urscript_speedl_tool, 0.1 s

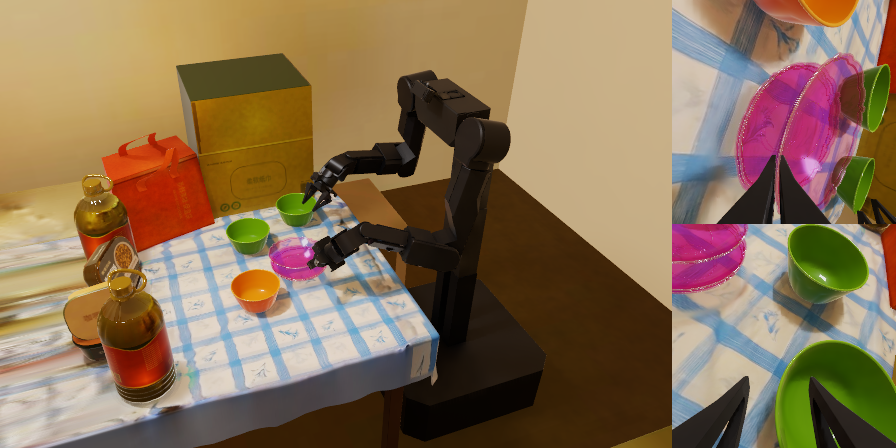R -94 1134 1781, -60 63 -48, -74 -23 63, 47. L -69 1157 1471, -61 73 32, -53 -67 52, 3. Camera 1243, 0 56 83, 100 0 0

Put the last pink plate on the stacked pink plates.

speedl(in_tool([-0.075, 0.006, 0.061, 0.01, -0.04, 0.01]), a=5) # right
rq_move(132) # right
speedl(in_tool([-0.018, -0.035, 0.044, 0.02, -0.04, -0.01]), a=5) # left
rq_move(255) # left
